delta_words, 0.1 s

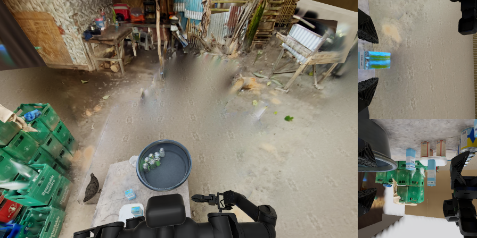R 84 1209 338, -99 9 11, -9 -100 0, 37. L -1 1279 129, 82 57 -6, -8 0 -100, 61. Camera 1442, -1 73 68, 100 1 0

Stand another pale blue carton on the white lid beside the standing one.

R right 0 tipaway 0 open 1 L left 2 down 2 near 1 tipaway 0 close 1
